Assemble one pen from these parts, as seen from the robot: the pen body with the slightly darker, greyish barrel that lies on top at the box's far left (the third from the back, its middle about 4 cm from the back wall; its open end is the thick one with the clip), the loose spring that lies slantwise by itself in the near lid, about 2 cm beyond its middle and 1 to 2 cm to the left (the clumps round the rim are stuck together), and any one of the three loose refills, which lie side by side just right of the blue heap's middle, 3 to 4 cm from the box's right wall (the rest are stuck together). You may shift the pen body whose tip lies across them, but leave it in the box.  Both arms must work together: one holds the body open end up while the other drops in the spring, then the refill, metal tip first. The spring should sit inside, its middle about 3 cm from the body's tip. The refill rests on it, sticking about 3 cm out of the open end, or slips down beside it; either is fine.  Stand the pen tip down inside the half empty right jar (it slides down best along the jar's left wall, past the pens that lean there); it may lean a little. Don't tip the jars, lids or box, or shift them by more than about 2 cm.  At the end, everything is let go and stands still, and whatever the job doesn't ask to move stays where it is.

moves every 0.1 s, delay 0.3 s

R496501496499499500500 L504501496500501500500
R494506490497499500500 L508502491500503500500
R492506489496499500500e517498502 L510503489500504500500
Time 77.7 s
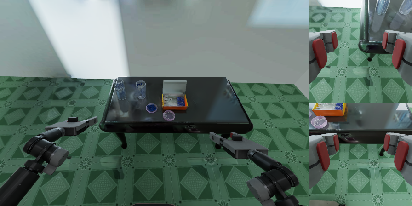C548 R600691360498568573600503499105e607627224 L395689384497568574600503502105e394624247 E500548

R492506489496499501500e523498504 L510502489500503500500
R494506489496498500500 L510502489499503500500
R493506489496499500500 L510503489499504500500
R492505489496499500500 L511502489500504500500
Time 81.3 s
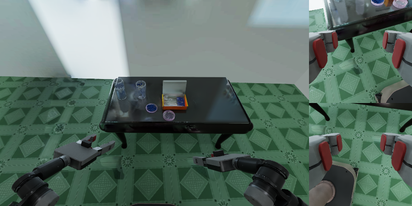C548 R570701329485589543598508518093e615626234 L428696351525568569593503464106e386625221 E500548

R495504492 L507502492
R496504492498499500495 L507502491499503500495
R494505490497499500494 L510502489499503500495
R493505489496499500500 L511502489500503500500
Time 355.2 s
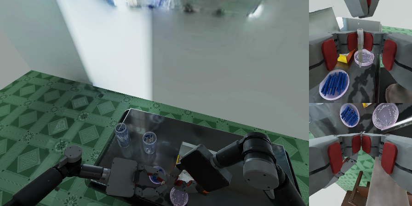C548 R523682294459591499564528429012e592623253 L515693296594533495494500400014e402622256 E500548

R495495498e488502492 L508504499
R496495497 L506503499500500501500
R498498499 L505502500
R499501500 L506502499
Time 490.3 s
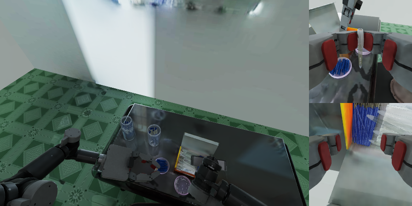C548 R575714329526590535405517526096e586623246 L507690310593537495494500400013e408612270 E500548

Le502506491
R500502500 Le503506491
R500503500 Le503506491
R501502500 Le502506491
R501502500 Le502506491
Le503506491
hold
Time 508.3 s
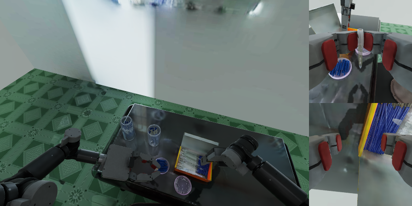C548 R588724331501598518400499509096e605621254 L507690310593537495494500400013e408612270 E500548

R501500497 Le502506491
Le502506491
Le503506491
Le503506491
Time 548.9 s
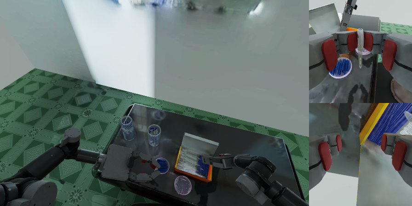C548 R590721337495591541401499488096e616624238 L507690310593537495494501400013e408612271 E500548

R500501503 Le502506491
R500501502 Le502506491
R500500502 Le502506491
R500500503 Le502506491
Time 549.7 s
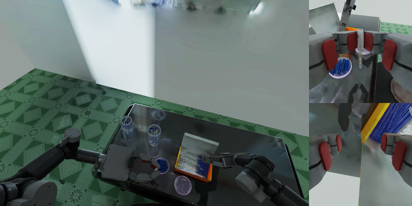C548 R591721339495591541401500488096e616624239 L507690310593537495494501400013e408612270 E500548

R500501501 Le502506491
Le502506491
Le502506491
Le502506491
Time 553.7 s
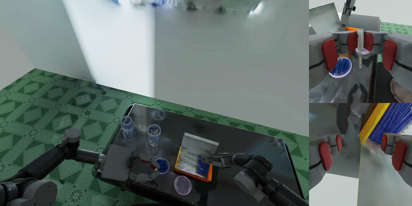C548 R590723339495591541401500488096e615624240 L507691310593537495494500400013e408612270 E500548

Le504506491
Le503506491
Le503506491
Le503506491
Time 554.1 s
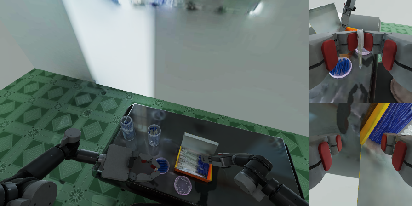C548 R590723339495591541401500488096e615624240 L507691310593538495494500400013e408612270 E500548

Le504506491
Le504506491
Le504506491
Le503506491
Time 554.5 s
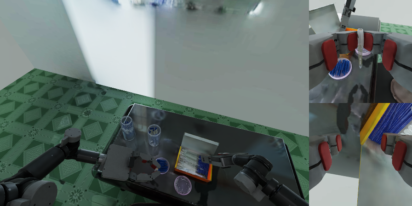C548 R590723339495591541401499488096e615624240 L508690310593537495494501400013e408612271 E500548

Le503506491
Le503506491
Le504506491
Le504506491
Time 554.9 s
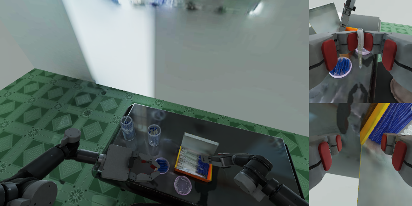C548 R590723339495591541401499488096e615624240 L507690309593537495494501400013e408612270 E500548

Le503506491
Le503506491
Le504506491
Le504506491
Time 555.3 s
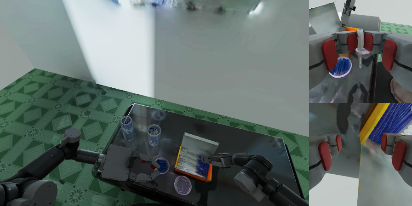C548 R590723339495591541401499488096e615624240 L507690309593537495494501400013e408612270 E500548

Le504506491
Le503506491
Le503506491
Le503506491
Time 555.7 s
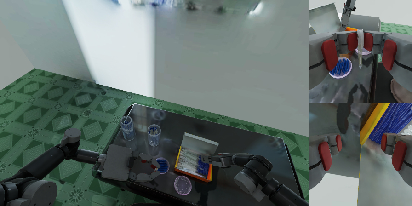C548 R590723339495591541401499488096e615624240 L507690310593537495494500400013e408612270 E500548

Le504506491
Le504506491
Le504506491
Le503506491
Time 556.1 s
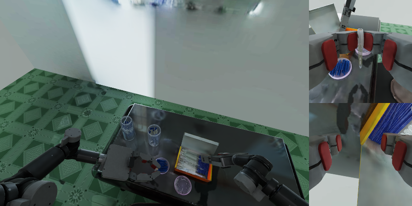C548 R590723339495591541401499488096e615624240 L508690310593537495494501400013e408612271 E500548

Le503506491
Le503506491
Le504506491
Le504506491
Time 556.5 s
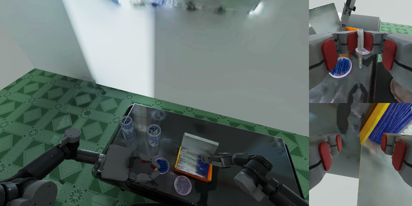C548 R590723339495591541401499488096e615624240 L507690309593537495494501400013e408612270 E500548

Le505506491
Le503506491
Le504506491
Le503506491
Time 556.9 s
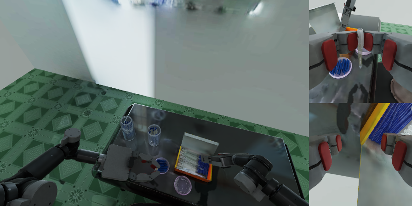C548 R590723339495591541401499488096e615624240 L507690310593537495494501400013e408612270 E500548

Le503506491
Le503506491
Le504506491
Le504506491
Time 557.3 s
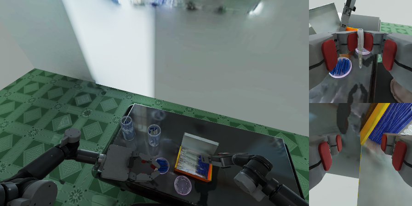C548 R590723339495591541401499488096e615624240 L507690310593537495494500400013e408612270 E500548

Le503506491
Le503506491
Le503506491
Le504506491
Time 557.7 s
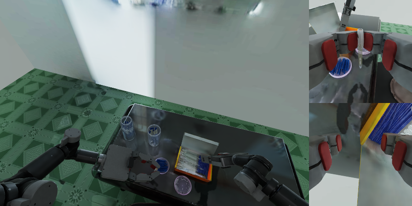C548 R590723339495591541401499488096e615624240 L507690310593537495494500400013e408612270 E500548

Le504506491
Le505506491
Le503506491
Le504506491
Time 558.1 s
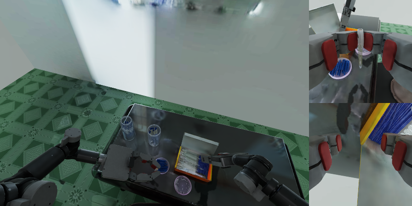C548 R590723339495591541401499488096e615624240 L507690310593537495494501400013e408612271 E500548

Le503506491
Le504506491
R500500499 Le504506491
Le505505491
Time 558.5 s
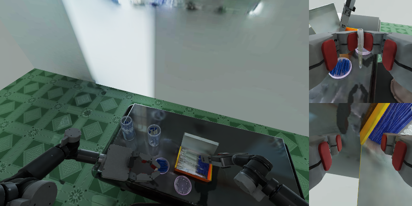C548 R590723339495591541401499488096e615624240 L507690310593537495494501400013e408612271 E500548

R500500498 Le505506491
R500500498 Le505506491
Le505506491
Le505506491
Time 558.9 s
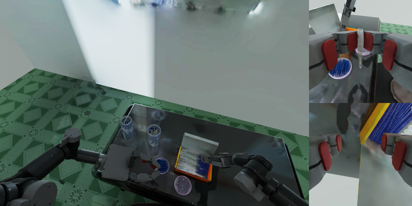C548 R590723339495591541401500488096e615624240 L507690310593537495494500400013e408612271 E500548

Le505506491
Le505506491
Le505506491
Le505506491
R500500499 Le503506490
R500499499 Le503506490
R500497498 Le502506491
R500496498 Le502506491
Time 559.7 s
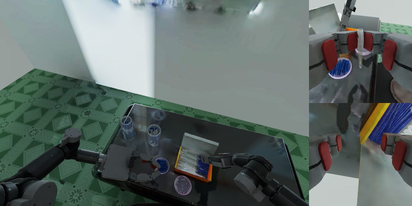C548 R590723339495591541401499488096e615624239 L507690310593537495494500400013e408612271 E500548

R500494497 Le502506491
R499491496 Le502506491
R498490496 Le502506491
R497490496 Le502506491
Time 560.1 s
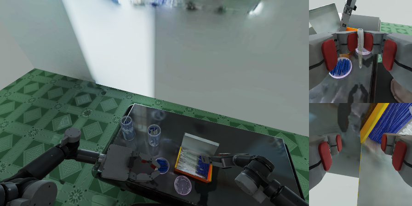C548 R590721338495591541401499489096e615624238 L507690310593537495494501400013e408612270 E500548

R495491495 Le502506491
R494492495 Le503506491
R493494495 Le503506491
R494496496 Le502506491
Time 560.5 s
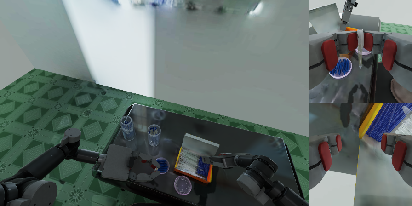C548 R589717336495591541401500489096e615624237 L507690310593537495494501400013e408612270 E500548

R494497497 Le502506491
R497499498 Le502506491
R497500498 Le502506491
R496500498 Le502506491
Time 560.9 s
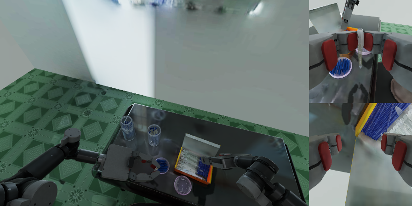C548 R587715334495591541401500488096e614624236 L507690310593537495494501400013e408612270 E500548

R495500498 Le502506491
R496500498 Le502506491
R497500498 Le502506491
R497500499 Le502506491
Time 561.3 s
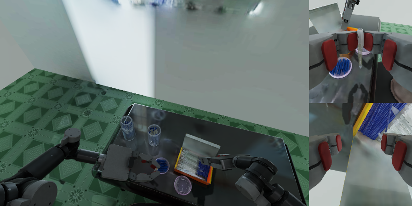C548 R586714334495591541401500488096e613625235 L507690310593537495494501400013e408612270 E500548

R497501499 Le503506491
R498501498 Le503506491
R498501499 Le502506491
R497501499e493501499 Le502506491
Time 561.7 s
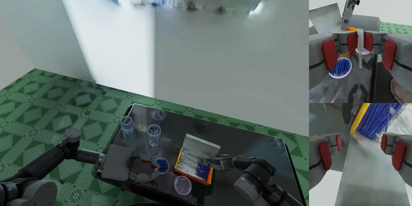C548 R584714333495591541401500488096e612625235 L507690310593537495494501400013e408612271 E500548

R497501499e493501499 Le502506491
R498502499 Le502506491
R499502500 Le502506491
R499502500 Le502506491
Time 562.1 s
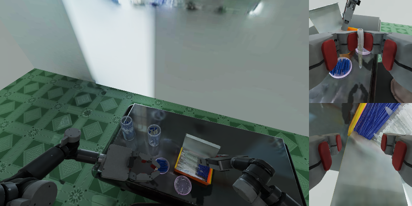C548 R583714333495591541401499488096e611625234 L507690310593537495494501400013e408612270 E500548

R498502499 Le502506491
R498502499 Le502506491
Le503506491
R500502500 Le503506491
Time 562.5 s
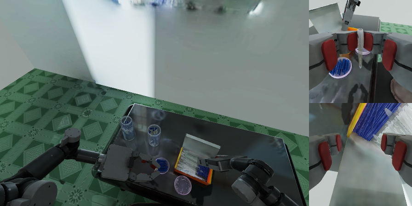C548 R582715332495591541401500488096e610625234 L507690310593537495494501400013e408612270 E500548

R499502500 Le502506491
R499502500 Le502506491
Le502506491
Le502506491
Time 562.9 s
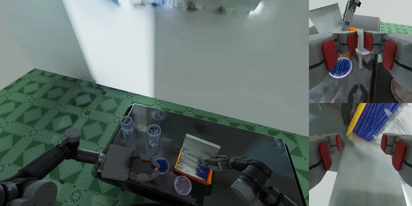C548 R582716332495591541401500488096e610625234 L507690310593537495494501400013e408612270 E500548

Le502506491
Le502506491
R506499499 Le503506491
R512499498 Le503506491
R514499498 Le502506491
R510499498 Le502506491
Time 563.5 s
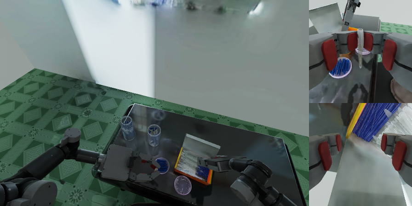C548 R582716332495591541401499489096e611625234 L507690310593537495494501400013e408612270 E500548

R510502498499503500500 Le502506491
R512505498498507500500 Le502506491
R509505498499506500500 Le502506491
R508504498500505500500 Le502506491
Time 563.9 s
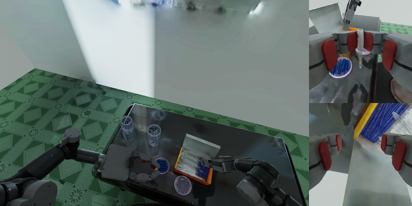C548 R587716332495591541401500489096e613625232 L507690310593537495494501400013e408612270 E500548

R510505498499507500500 Le503506491
R510505497499507500500e490502499 Le503506491
R508504497499505500500 Le502506491
R508504498499505500500 Le502506491
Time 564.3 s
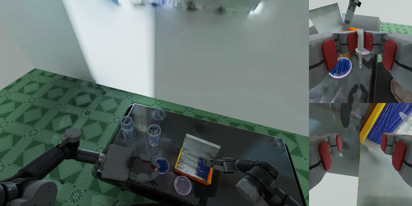C548 R592718330499592540400499500096e611625232 L507690310593537495494501400013e408612270 E500548

R507504499499505500500 Le502506491
R506503499499504500500 Le502506491
R504502499 Le502506491
R502501502 Le503506491
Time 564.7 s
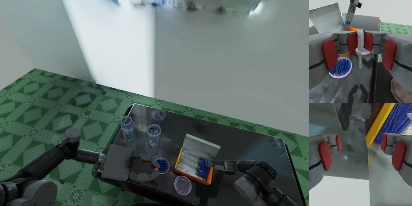C548 R595720329502592538400499507096e609626231 L507690310593537495494501400013e408612270 E500548

R501501504 Le503506491
R501500504 Le502506491
R501500503 Le502506491
R501500504 Le502506491
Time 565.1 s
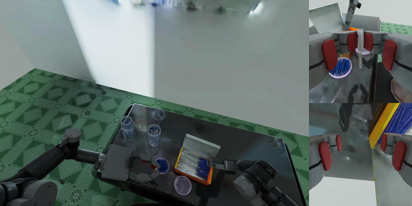C548 R597720330503592538400499510096e608626232 L507690310593537495494501400013e408612270 E500548

R500500504 Le502506491
R500500504 Le502506491
R501500503 Le503506491
R501500503 Le503506491
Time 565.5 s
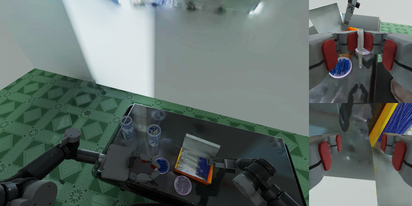C548 R597720331503592538401499510096e608625234 L507690310593537495494501400013e408612270 E500548

R501500503 Le502506491
R500500503 Le502506491
R500500502e495501501 Le502506491
R500500502 Le502506491
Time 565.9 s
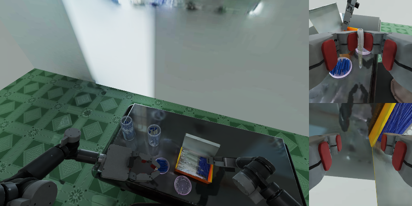C548 R597720333503592538401499510096e608625235 L507690310593537495494501400013e408612270 E500548

R500500502 Le503506491
R500500503 Le503506491
Le502506491
R501500502 Le502506491
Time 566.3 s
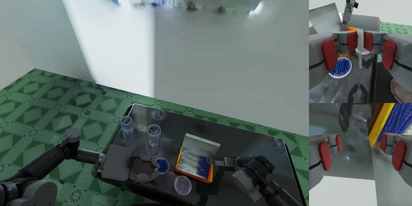C548 R597720333503593538401499510096e607625236 L507690310593537495494501400013e408612270 E500548

R501500502 Le502506491
R500500502 Le502506491
R500500502 Le503506491
R501501503 Le503506491
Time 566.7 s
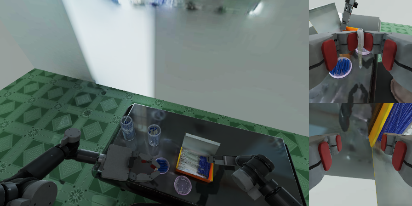C548 R597720334503592538401499510096e607625237 L507690310593537495494501400013e408612270 E500548

R500500502 Le502506491
Le502506491
Le502506491
Le502506491
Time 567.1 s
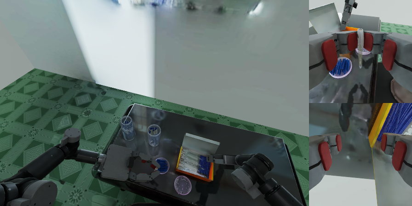C548 R598720335503592538401499510096e608625237 L507690310593537495494501400013e408612270 E500548

Le503506491
Le503506491
Le502506491
Le502506491
Le502506491
R498501502501496500500 Le503506491
R496501504502491500500 Le503506491
R497500504502491500500 Le503506491
R497500503502492499500 Le503506491
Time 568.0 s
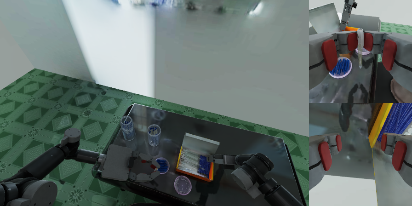C548 R597720336503592539400500508096e609625237 L507690310593537495494501400013e408612270 E500548

R497500503502492499500 Le504506491
R497501503502493500500 Le504506491
R498500503502494500500 Le504506491
R498500502501497500500 Le503506491
